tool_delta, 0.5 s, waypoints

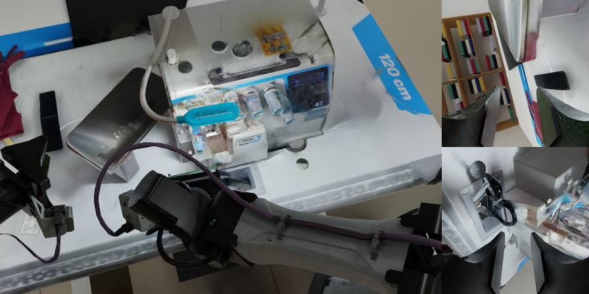R -26 673 293, -19 72 67, -14 -70 70, 32. L -315 665 344, 55 33 77, -18 95 -27, 45. Camera 779, 0 88 47, 100 0 0

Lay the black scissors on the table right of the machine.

R494498507501498499501 L502495491501498499499
